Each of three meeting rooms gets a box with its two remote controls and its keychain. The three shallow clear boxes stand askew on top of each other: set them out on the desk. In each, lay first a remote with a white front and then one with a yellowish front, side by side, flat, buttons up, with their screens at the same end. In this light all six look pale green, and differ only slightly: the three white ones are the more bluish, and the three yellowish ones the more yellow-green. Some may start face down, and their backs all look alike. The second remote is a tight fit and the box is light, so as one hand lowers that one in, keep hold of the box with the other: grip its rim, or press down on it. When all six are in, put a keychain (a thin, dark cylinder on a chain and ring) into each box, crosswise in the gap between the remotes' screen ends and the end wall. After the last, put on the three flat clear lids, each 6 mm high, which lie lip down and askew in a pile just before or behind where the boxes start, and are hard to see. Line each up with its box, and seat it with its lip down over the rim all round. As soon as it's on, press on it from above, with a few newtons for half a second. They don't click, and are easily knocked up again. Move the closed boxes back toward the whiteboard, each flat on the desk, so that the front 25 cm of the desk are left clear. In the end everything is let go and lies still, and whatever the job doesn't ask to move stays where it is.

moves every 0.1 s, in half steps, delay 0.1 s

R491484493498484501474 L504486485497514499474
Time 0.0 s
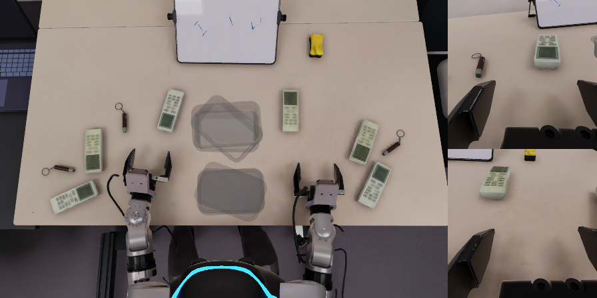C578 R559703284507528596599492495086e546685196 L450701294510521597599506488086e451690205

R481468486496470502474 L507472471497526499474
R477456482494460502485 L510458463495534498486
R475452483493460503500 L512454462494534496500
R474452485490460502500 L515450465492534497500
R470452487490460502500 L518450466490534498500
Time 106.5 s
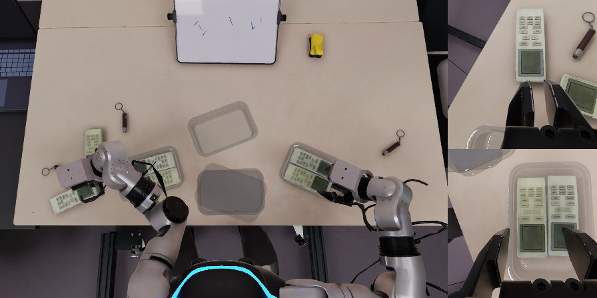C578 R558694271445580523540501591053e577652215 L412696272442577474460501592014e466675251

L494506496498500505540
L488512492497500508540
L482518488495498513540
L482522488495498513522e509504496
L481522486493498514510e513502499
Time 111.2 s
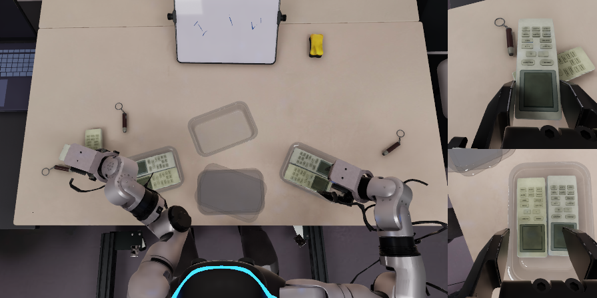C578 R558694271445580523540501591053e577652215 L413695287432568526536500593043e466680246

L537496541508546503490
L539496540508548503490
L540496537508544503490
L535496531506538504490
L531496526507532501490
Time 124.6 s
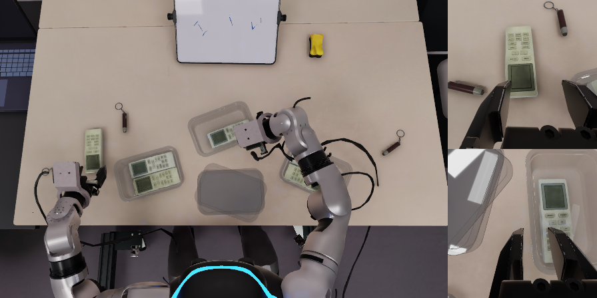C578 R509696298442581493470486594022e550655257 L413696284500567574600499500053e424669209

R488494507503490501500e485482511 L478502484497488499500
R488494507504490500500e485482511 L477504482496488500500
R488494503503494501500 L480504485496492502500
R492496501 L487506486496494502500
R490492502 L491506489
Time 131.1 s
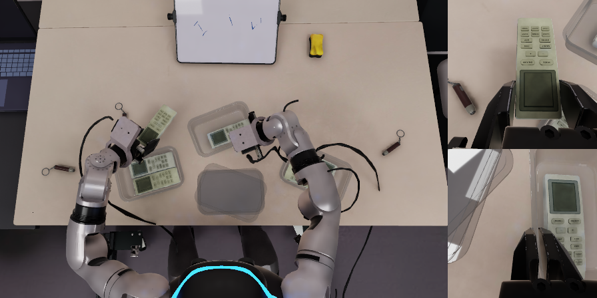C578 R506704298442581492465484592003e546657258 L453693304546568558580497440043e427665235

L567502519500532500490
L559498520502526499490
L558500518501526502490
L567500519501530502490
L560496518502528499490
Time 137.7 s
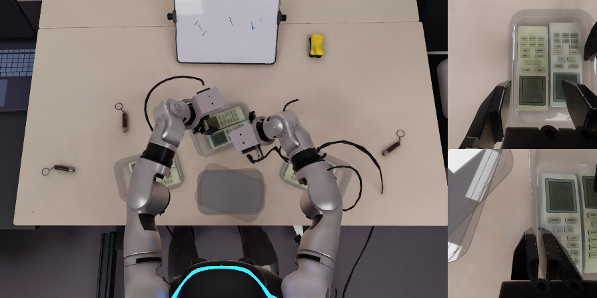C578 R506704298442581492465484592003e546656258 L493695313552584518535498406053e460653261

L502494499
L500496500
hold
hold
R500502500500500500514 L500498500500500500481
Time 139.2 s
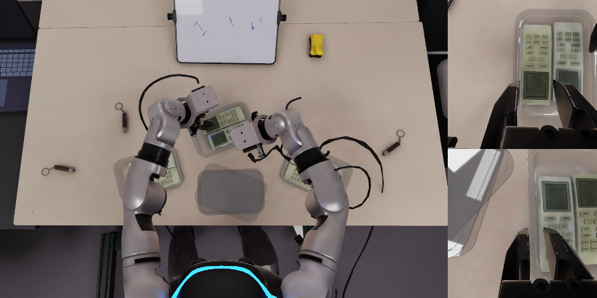C578 R507699298443582492466485593013e549654257 L489694314552583520538498407034e458653261

R518452505503532503500 L442512512503480492500
R524462505505542502500 L446510510502480490500
R520476502503542503500 L458506509504484489500
R525486502503544503500 L462506508503484492500
R529488507505544502500 L459506505503484492500
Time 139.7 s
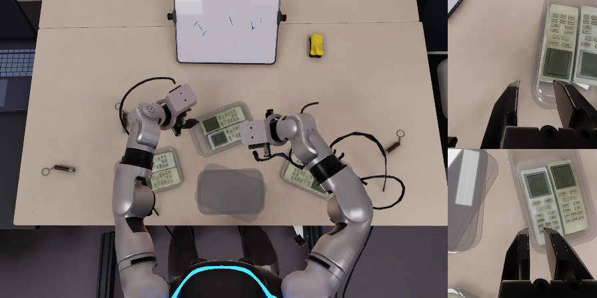C578 R513692300444582510490482598013e558649253 L478696316553580528550497413034e452655259

R533492505505544502500 L462506503503484492500
R533492505506544504500 L464506503503484492500
R537494506506544504500 L466506502504484494500
R540492507508546503500 L464504503502484495500
R539494505508544503500 L466504502502484495500
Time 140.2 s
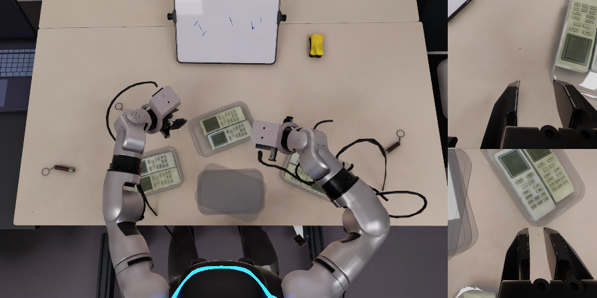C578 R522692300450581531523478595013e565649248 L470698317553577536559497420034e446658256

R543494503506544504500 L465506500502482495500
R545494504506544504500 L464508498502482495500
R548494505508546503500 L466506497504482494500
R550496505509546505500 L466504497504482494500
R552494504511544504500 L466504497504482494500
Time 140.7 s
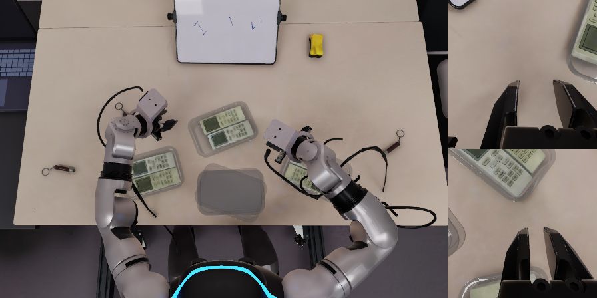C578 R532693301463579549554475581013e569651242 L462699317550575544569497427034e442660253

R554494503511544504500 L467502499503480497500
R555492502511544504500 L466502497503480497500
R557494501511544506500 L465502495503480497500
R555494500511544506500e501538473 L465504495502480495500
R555492500512544508500e498542475 L465502495503480497500
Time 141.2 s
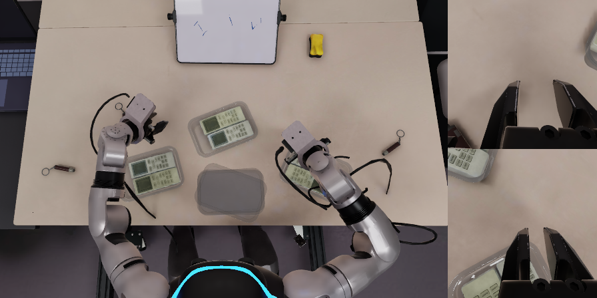C578 R544695300480575563578473557013e571656236 L456700317545573552578497437034e438663249

R561492500511544506500 L466502493503478497500
R567490499513544505500 L466500493503478497500
R564494496511544506500 L467500495503478497500
R565496494511544506500 L465498495503478497500
R565498494511544506500 L464500492502478499500
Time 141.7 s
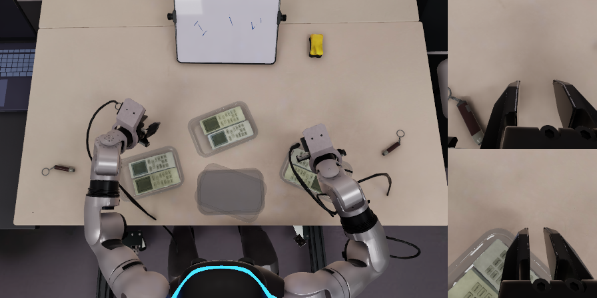C578 R556695299499570571593475526013e570664231 L450701316538571560586497449034e435665245

R568500490511546506500 L464498492502478499500
R566500491511544506500 L466498491502478499500
R568498490511544506500 L466498493500478500500
R569500488511544506500 L466500491500478500500
R568500486511546506500 L466500491500478500500
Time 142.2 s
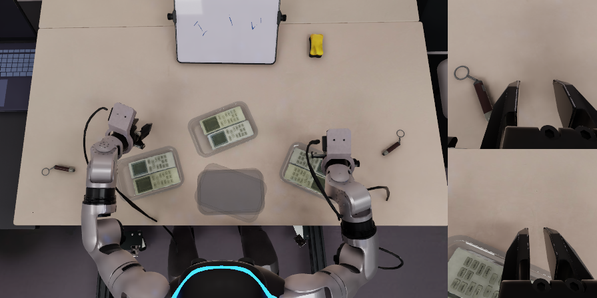C578 R569696298520565573597479493013e567671227 L444701314529570565593497462034e433667242

R568502486509546507500 L465500489500476500500
R565502485509544507500 L466498491500476500500
R565504483509544505500 L467498488498476501500
R565504483509544505500 L469500489498478501500
R566504482509544505500 L470500487498478501500
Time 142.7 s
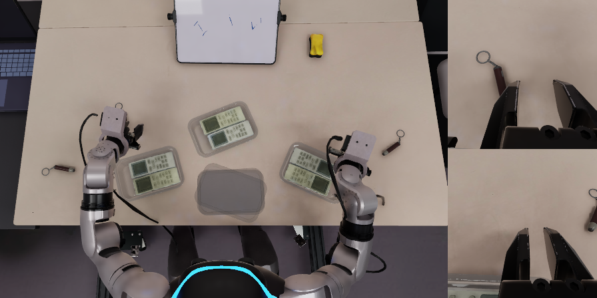C578 R582697295539562568591487460013e564675226 L438700313517570569597498478034e432668239

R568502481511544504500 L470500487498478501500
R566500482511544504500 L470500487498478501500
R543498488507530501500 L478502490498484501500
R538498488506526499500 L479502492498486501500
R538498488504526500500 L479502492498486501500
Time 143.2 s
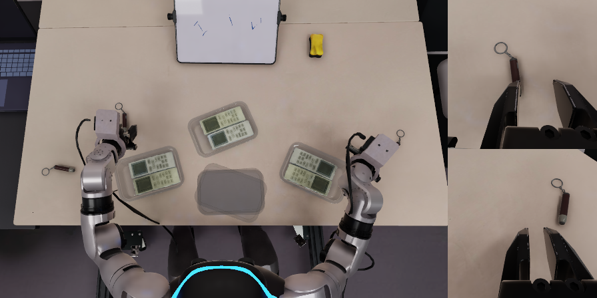C578 R594698293555561558575494435013e562677227 L433700312508571570600498491034e433670238

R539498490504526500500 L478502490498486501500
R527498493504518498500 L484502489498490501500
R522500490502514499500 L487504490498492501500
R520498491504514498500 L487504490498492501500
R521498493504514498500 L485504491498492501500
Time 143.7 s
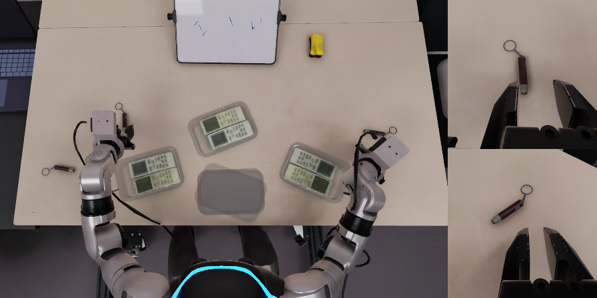C578 R600699291562560550565498424013e561677229 L431699311502571571600499498034e433670238

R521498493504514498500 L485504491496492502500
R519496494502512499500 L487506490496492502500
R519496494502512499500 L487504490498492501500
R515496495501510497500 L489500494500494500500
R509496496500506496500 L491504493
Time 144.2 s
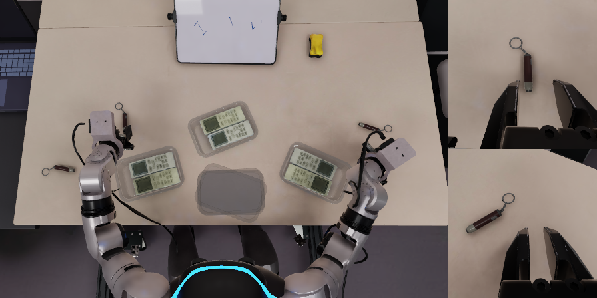C578 R603699290565561545557501418013e560677230 L430699311499571570600499503034e433671238

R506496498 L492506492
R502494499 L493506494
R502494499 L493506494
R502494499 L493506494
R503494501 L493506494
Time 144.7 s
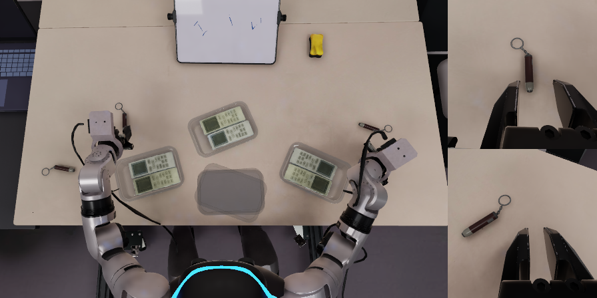C578 R604699290567560544555501416013e560677231 L429699311499571570600499503034e433671238

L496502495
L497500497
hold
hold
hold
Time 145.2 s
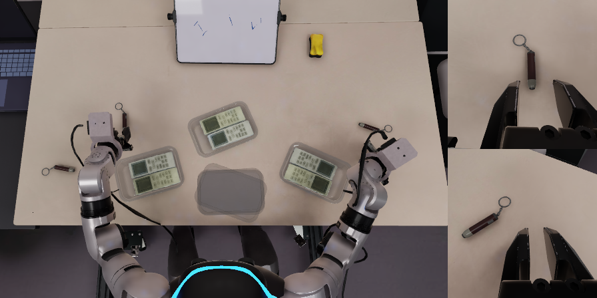C578 R604699290567560544555500416013e560677231 L429700310498572569600499504034e433671238

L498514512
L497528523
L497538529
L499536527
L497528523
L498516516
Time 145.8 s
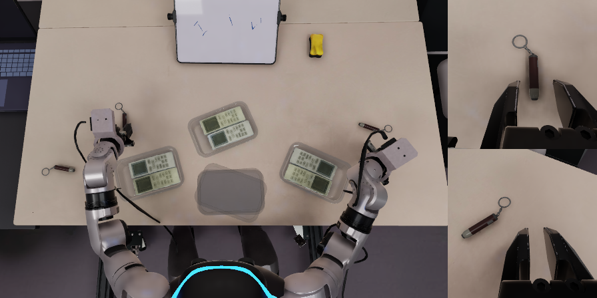C578 R604699290567559544555500416013e560677231 L428705314498572570600498505034e435671241

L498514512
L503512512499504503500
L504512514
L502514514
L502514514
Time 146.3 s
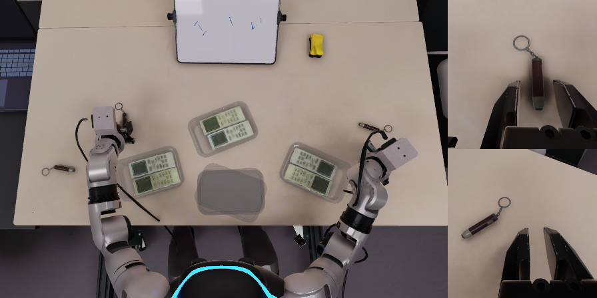C578 R604699290567559544555500416013e560677231 L427708317498572569600498504034e437670243

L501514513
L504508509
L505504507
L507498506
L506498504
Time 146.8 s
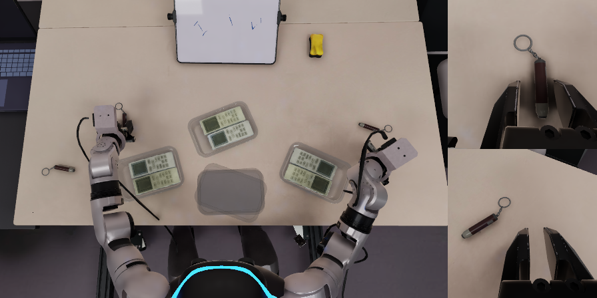C578 R604699290567559544555500416013e560677231 L427710318498572569600498505034e438669245

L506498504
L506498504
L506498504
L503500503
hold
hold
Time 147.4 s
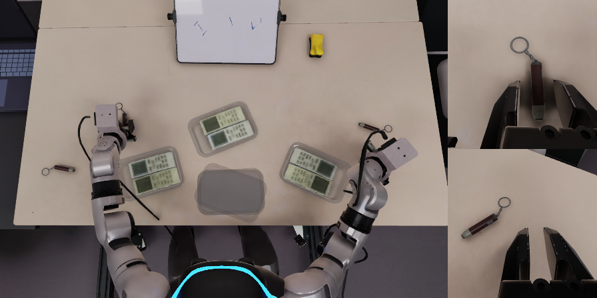C578 R604699290567559544555500416013e560677231 L428710318498572569600499503034e438669245

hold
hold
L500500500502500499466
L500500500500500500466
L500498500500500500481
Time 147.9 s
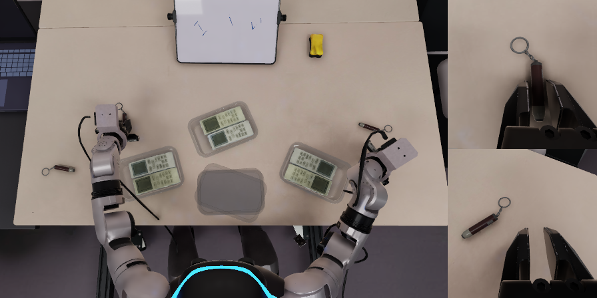C578 R604699290567559544555500416013e560677231 L428710319498572569600499503015e438669245

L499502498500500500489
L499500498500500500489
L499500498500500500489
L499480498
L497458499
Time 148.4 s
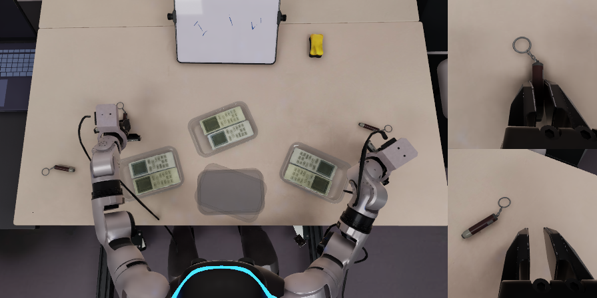C578 R604699290567559544555500416013e560677231 L428710319498572569600500503011e438669245

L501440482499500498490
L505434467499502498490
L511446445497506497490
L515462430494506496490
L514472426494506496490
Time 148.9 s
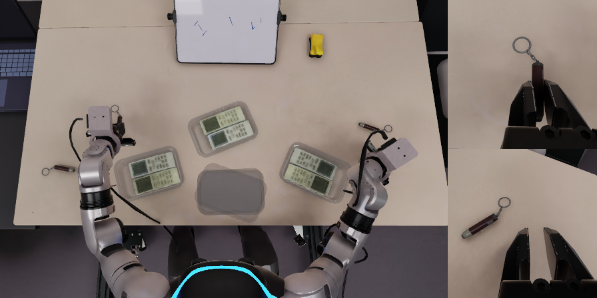C578 R604699290567559544555500416013e560677231 L428700311499574567600500501011e433669240

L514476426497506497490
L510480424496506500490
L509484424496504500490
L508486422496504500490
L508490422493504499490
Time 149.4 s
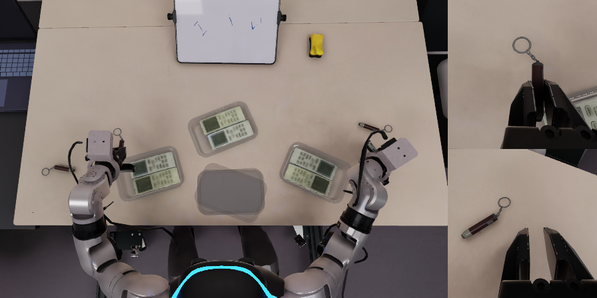C578 R604699290567559544555500416013e560677231 L431697294503578563600500496011e429672229

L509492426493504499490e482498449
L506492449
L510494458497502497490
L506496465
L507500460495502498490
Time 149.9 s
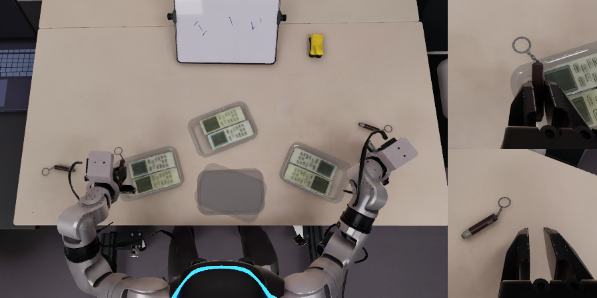C578 R604699290567559544555500416013e560677231 L433696282504580559600500494011e427673221

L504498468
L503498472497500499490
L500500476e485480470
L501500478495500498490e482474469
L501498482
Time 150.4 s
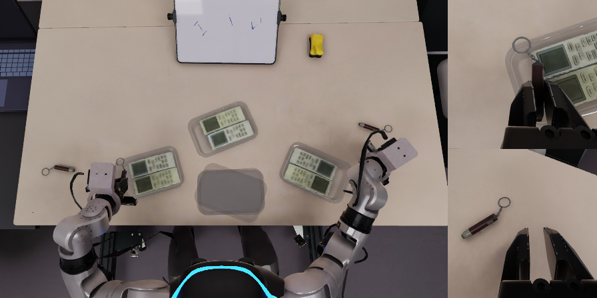C578 R604699290567559544555500416013e560677231 L433696275504582557600500493011e425672215

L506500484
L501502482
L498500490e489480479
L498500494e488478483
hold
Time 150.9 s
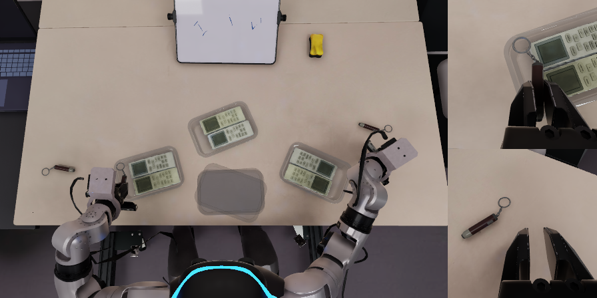C578 R604699290567559544555500416013e560677231 L434696272504582557600501492011e424669211

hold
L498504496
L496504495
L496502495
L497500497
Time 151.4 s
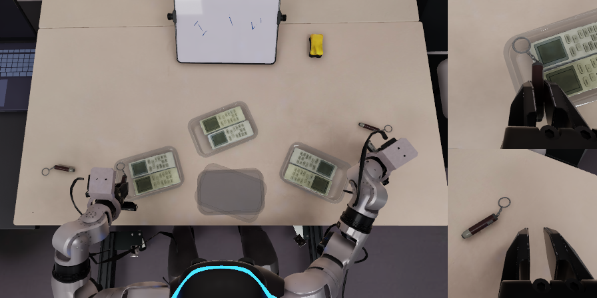C578 R604699290567559544555500416013e560677231 L434696272505582557600499493011e423667210

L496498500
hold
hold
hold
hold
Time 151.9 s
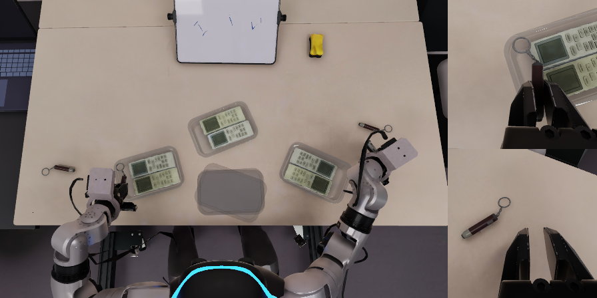C578 R604699290567559544555500416013e560677231 L434696272505582557600499493011e423667210

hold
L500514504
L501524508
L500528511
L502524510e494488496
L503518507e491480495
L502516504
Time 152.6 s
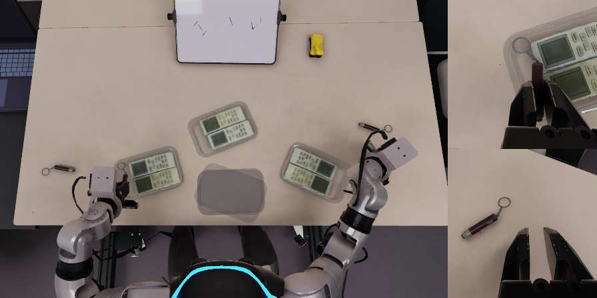C578 R604699290567559544555500416013e560677231 L433700273504583556600499494011e423668210

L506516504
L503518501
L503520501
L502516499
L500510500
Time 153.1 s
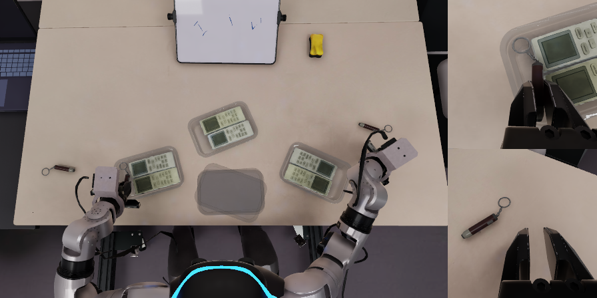C578 R604699290567559544555500416013e560677231 L434703274505582557600499493011e423667209

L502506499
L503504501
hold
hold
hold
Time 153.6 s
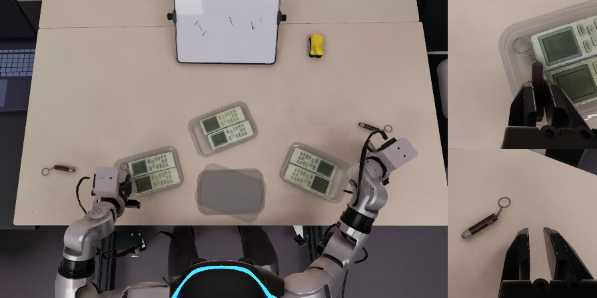C578 R604699290567559544555500416013e560677231 L434704274505583556600499493011e423667209

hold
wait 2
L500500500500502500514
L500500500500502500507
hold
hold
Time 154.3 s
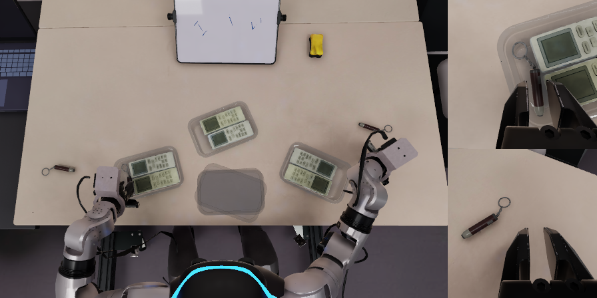C578 R604699290567559544555500416013e560677231 L434704274505582557600499493019e423667209

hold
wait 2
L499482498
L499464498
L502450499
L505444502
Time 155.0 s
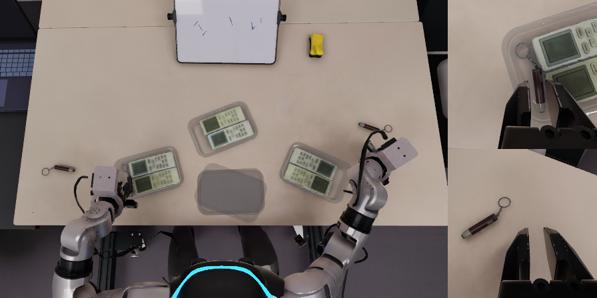C578 R604699290567559544555500416013e560677231 L433701274504583556600500493018e422665210

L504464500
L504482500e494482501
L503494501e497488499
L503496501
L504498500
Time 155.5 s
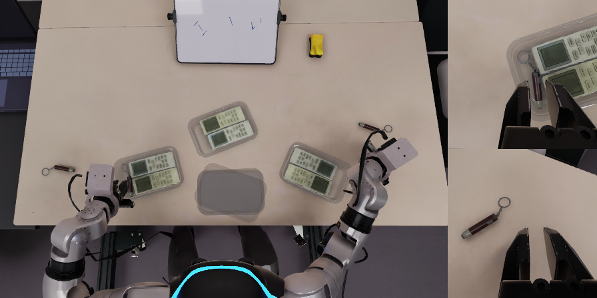C578 R604699290567559544555500416013e560677231 L433695274504582556600500493018e420662211

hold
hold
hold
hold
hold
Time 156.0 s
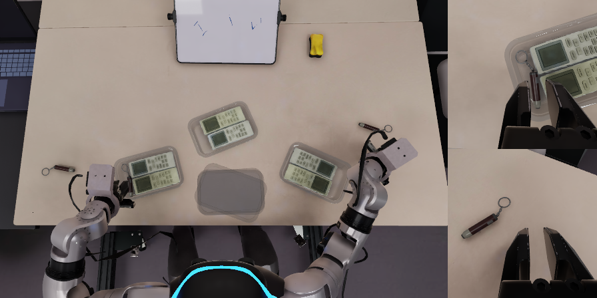C578 R604699290567559544555500416013e560677231 L434695274505582556600499493018e421662210

R496500506502496499540 L476504495510488502516
R493502514501492497540 L454510489519474505516
R489500520502490495538 L435512491526464509509
R489500520502490495519 L431504497529464511500
R490500522505490496508 L435504502527464512500
